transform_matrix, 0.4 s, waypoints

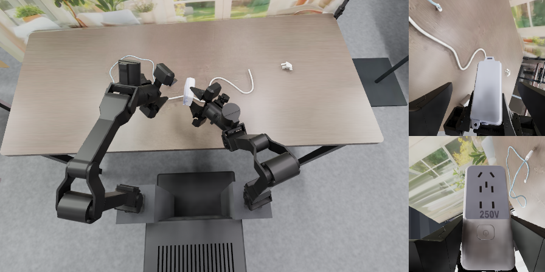R 368 0 170, 70 72 2, -30 31 -90, 45. L 371 72 200, 55 -54 -63, 41 -49 77, 77. Camera -34 -29 837, 34 -2 -94, -3 -100 1
right matrix: 0.651 -0.302 0.696 0.368 -0.623 0.312 0.718 0.000 -0.434 -0.901 0.016 0.170; gripper: 0.045
left matrix: 0.726 0.408 0.554 0.371 0.686 -0.489 -0.539 0.072 0.051 0.771 -0.635 0.200; gripper: 0.077

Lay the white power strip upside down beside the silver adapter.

right matrix: 0.623 -0.383 0.682 0.338 -0.490 0.489 0.722 -0.006 -0.609 -0.784 0.117 0.186; gripper: 0.033
left matrix: 0.769 0.375 0.517 0.363 0.638 -0.505 -0.582 0.045 0.043 0.777 -0.628 0.200; gripper: 0.076
